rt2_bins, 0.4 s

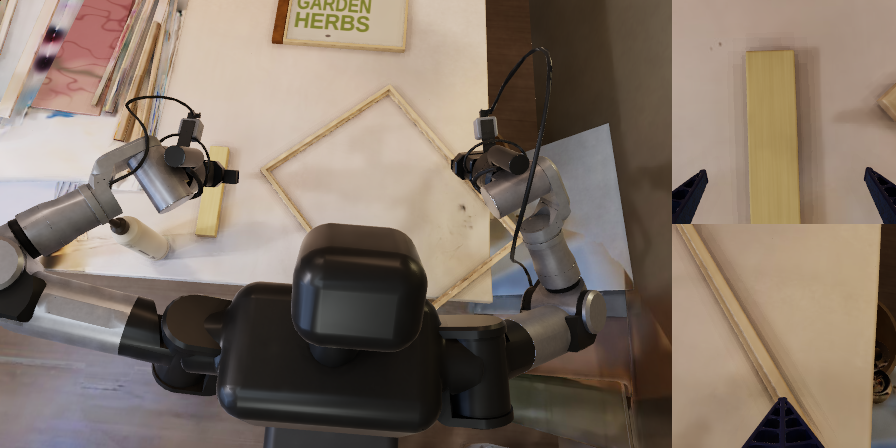R 464 -285 83, 64 12 -76, 19 -98 0, 0. L 377 306 89, 45 -3 -89, -2 -100 2, 103. Camera -24 0 1052, 30 1 -95, 7 -100 1

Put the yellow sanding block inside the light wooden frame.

0 128 128 128 128 128 128 255 127 133 125 130 129 131 0
